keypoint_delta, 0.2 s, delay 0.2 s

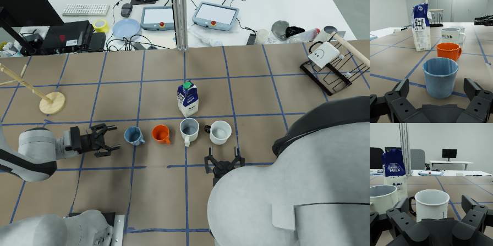R 123 662 185, 6 8 99, 100 -7 -5, 85. L -330 708 257, 91 27 32, 33 2 -94, 85. Camera 780, -4 91 41, 100 4 0

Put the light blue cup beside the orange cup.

R500500500495500500504500500 L495458487503496496500499504
